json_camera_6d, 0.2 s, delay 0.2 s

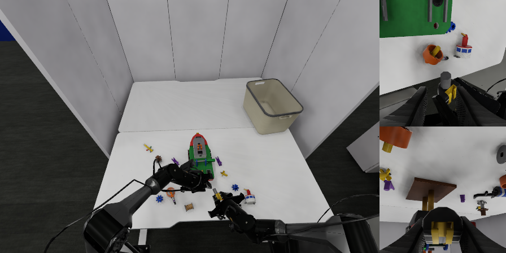R 128 314 757, -33 -8 94, -89 35 -28, 34. L 73 267 748, 67 45 59, 73 -51 -45, 30. Camera 929, -3 -65 -76
{"right": {"position": [0.128, 0.314, 0.757], "rotation": [0.305, 0.935, 0.182, -0.895, 0.347, -0.281], "gripper": 0.034}, "left": {"position": [0.073, 0.267, 0.748], "rotation": [-0.099, -0.733, 0.673, 0.735, -0.510, -0.447], "gripper": 0.030}}

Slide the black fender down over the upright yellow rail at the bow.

{"right": {"position": [0.130, 0.311, 0.755], "rotation": [0.305, 0.931, 0.201, -0.895, 0.353, -0.273], "gripper": 0.000}, "left": {"position": [0.081, 0.265, 0.747], "rotation": [-0.099, -0.730, 0.677, 0.725, -0.519, -0.453], "gripper": 0.029}}
